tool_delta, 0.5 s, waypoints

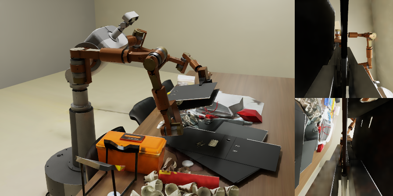R 170 634 1553, 33 0 94, -29 -95 11, 2. L 316 557 1742, -34 0 -94, -19 -98 7, 2. Base. Camera 902, 0 34 94, 100 0 0

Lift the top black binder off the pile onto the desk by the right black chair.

R500500500500500500498 L502493500500500495498 B500500500
